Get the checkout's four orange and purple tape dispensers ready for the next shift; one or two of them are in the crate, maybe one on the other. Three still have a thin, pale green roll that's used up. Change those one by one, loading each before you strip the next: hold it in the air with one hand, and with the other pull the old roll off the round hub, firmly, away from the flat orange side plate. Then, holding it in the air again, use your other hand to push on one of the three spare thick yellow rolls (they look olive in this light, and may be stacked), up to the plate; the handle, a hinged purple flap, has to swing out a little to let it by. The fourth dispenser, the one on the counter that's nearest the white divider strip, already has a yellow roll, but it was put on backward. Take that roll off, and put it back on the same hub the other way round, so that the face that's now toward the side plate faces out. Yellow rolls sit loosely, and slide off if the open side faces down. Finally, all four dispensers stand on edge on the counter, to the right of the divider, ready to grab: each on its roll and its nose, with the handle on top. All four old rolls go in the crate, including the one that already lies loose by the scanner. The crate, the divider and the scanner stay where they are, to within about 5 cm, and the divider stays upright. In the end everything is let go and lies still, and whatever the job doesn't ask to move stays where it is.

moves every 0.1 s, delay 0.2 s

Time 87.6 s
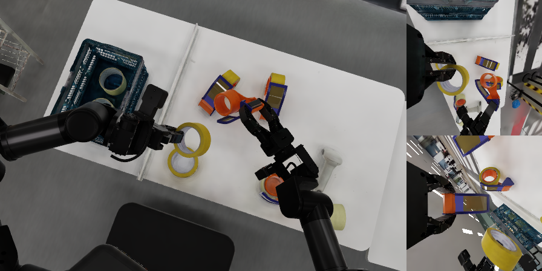C579 R536763325445496583437437455060e575726195 L488771306552582524581462455013e375714271

R489503494504501513490 L506508500503490484490
R494502497503501507490 L503507500501495492490
R498502500 L500503498
L500498501
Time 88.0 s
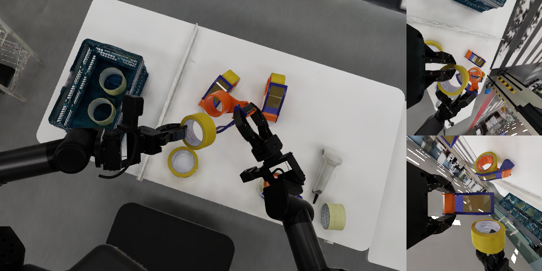C579 R532764322448482584447430452060e569731195 L491772307565567536576445465013e367718261

L500498502
L500498503
L500498502
L499498502
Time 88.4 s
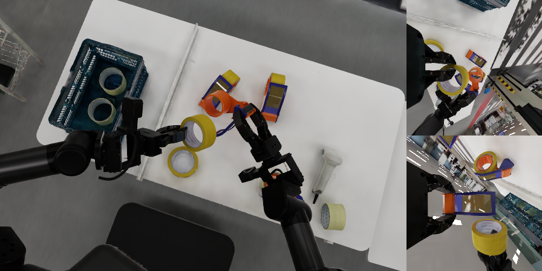C579 R532764323448482584447430452060e568732195 L491772306565567536576445465013e367718260

L499498502
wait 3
L502497514499503497490
L503494527498505495490
L500493542498504495490
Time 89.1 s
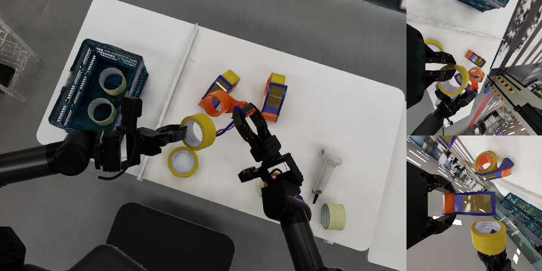C579 R532764323448482584447430452060e568732195 L492771309569565533572442463013e368717262

L502493543497505494490
L504498535497504496490
L504503527498502498490
L506506513
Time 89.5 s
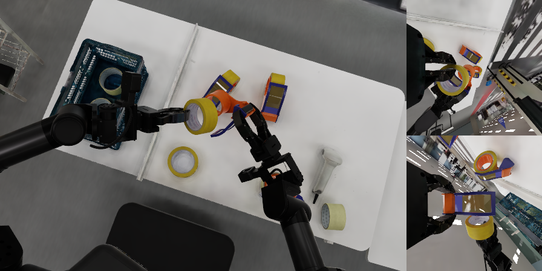C579 R532764323448482584447430452060e568732195 L493769322575561526566436461013e371715267

L505509507
L505509503
L505507502
L504506502
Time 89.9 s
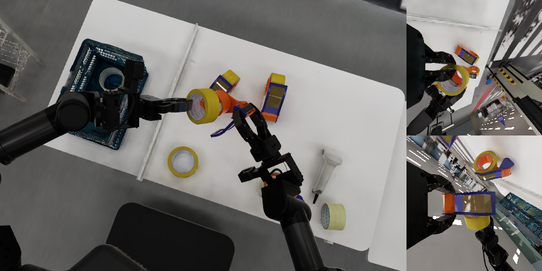C579 R532764323448482584447430452060e568732195 L495771326576560525565435461013e375716270

L505506501
L505504498501499501490e505508497
L506502496501498502490e504508496
L507500494501497502490
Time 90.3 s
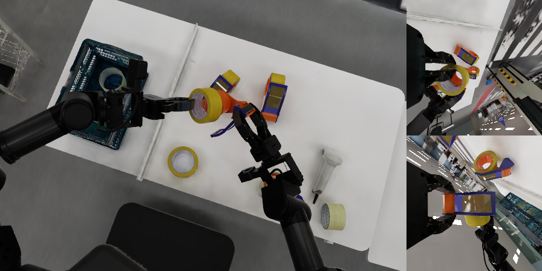C579 R532764323448482584447430452060e568732195 L497772327575561526566436460013e377717270

L506499495502496503490
L504499494502495505490
L503498494502494505490
L504498494503494505490
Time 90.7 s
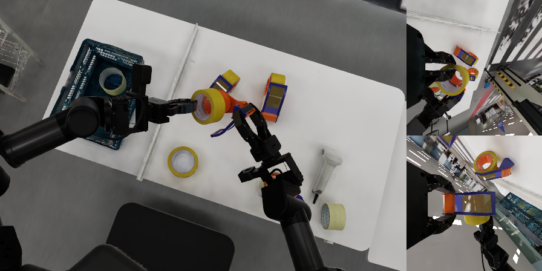C579 R532764323448482584447430452060e568732195 L498772326569564534573442464013e379720268

L504500494503494506490
L505500494502494505490
L504500494502494505490
L505503497502495505490
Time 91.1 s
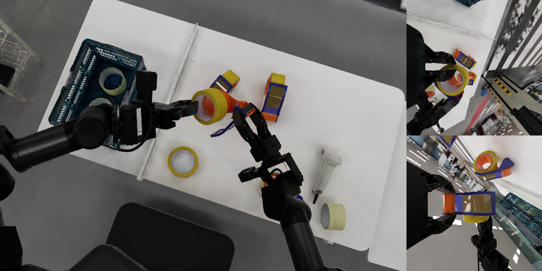C579 R532764323448482584447430452060e568732195 L499771325561567542580449468013e381722268

L507506499502496505490
L505506500501498503490
L502503499
hold
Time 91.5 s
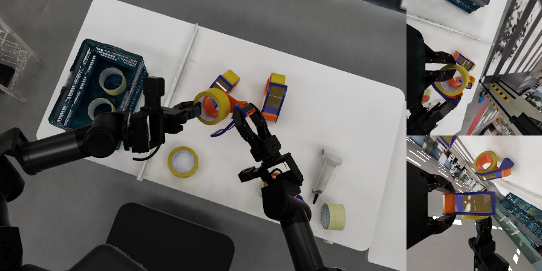C579 R532764323448482584447430452060e568732195 L501773325554570548584455472013e385725268

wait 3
L503504502
L505507504
L503505503500500500529
L501502500500500500529
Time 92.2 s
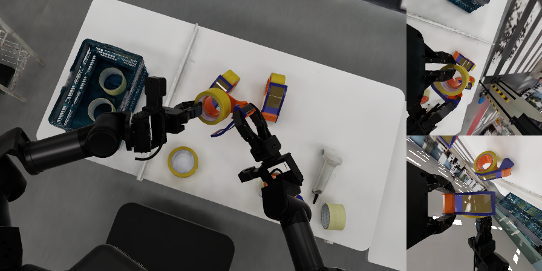C579 R532764323448482584447430452060e568732195 L502774326554570548584454471013e386725268

L500500500500500500525
L500501500500500500510
hold
hold
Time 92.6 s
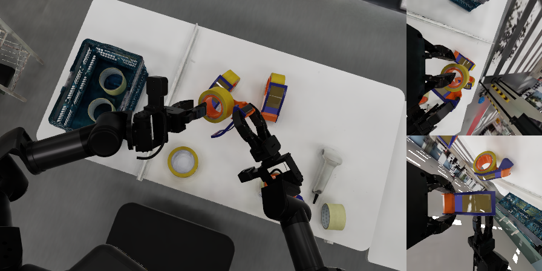C579 R531764323448482584447430452060e568732195 L502774326554569548584454471041e386725268

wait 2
L495493494500499501505
L490485489500499501505
L505483490500500499522
L521488495500501499520
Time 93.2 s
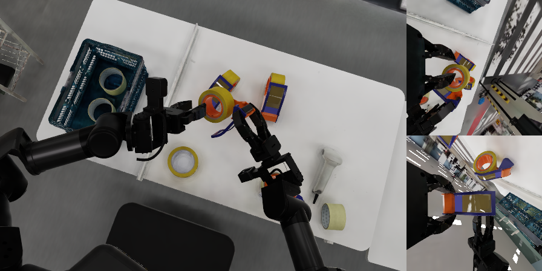C579 R532764323448482584447430452060e568732195 L500772324553570548585455472044e387725268

L529493497500501500530
L526498501500500501521
L518505504500500500514
L510509507500500500506
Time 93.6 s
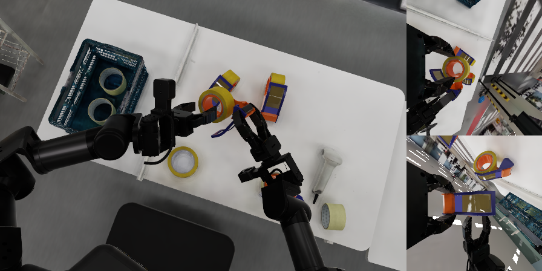C579 R532764323448482584447430452060e568732195 L510768323554570548584455472074e392726269

L505511507
L506508505
L505507505
L505507505
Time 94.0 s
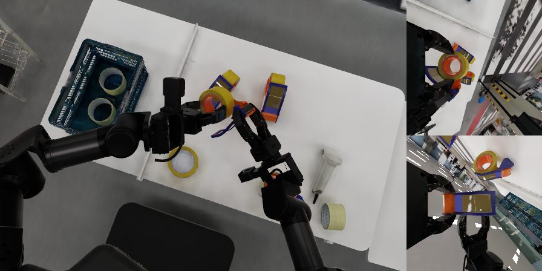C579 R532764323448482584447430452060e568732195 L513772325554570548584454472079e397727270

L503504503
L501502501
hold
hold
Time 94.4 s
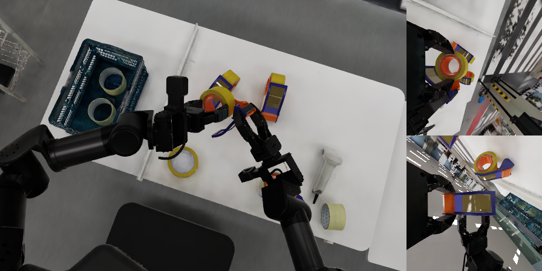C579 R532764323449482584447430453060e568732195 L515773326554570548584454472080e397727270

L491491493
L483480486
L479472486
R501502500 L478469489
R506511508496504512490 L479475500502499498500
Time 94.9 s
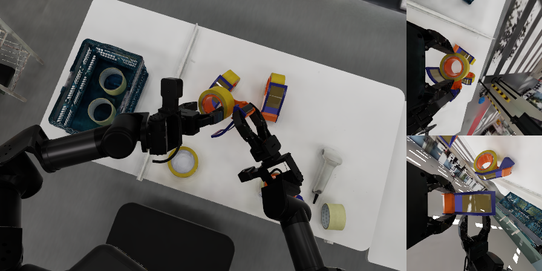C579 R531764323448482584447430452060e567733195 L509767322553570547585455472080e392726270

R512519515493508523490 L483481509503499498500
R515527521491512531490 L485486513502498498500
R519531524489514535490 L485485515502498498500
R518532524489514536490 L485485516502499498500
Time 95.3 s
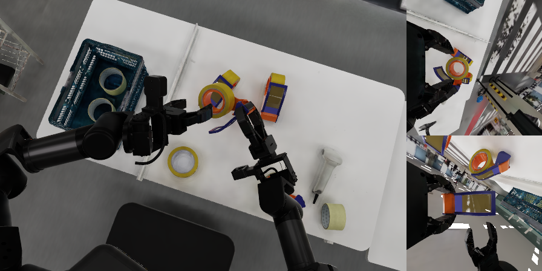C579 R535770328463476590466414462060e560737199 L501760325554568550584454472080e385723270

R519530524489514536490 L485486516502499499500
R518526521490514536490 L484488517503498499500e490496497
R515524517490514537490 L485490517503498498500e490498496
R509522509490514537490 L493504508501499499500
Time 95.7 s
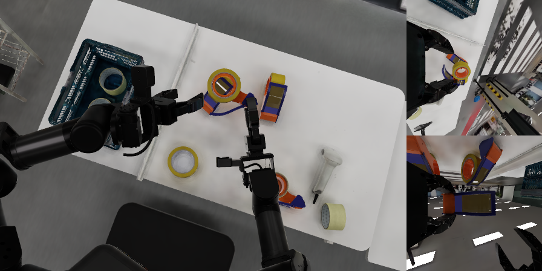C579 R542782337495479598511403480060e546742206 L495754331554565553584453472080e381720269

R505519502491514537490 L501515499
R499515494492514538490 L508522491498501501500
R497511490493514538490 L510522489497501502500
R492506483494513538490e485510468 L510518491
